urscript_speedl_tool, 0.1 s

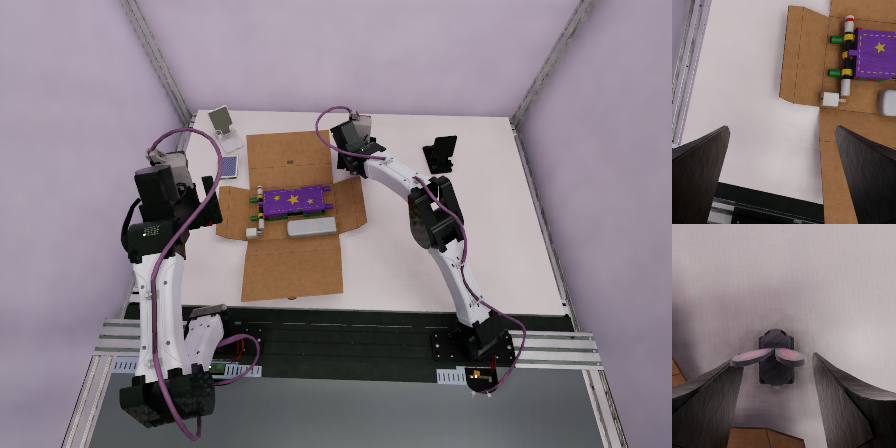R 67 888 729, 10 65 76, 99 -1 -13, 55. L -317 700 431, -15 63 76, 98 -1 20, 86. Camera 930, 0 87 49, 100 0 0

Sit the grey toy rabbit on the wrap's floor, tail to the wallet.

speedl(in_tool([-0.013, -0.001, 0.008, 0.00, 0.00, 0.00]), a=5) # right
rq_move(96) # right
speedl(in_tool([0.000, 0.000, 0.000, 0.00, 0.00, 0.00]), a=5) # left
rq_move(0) # left
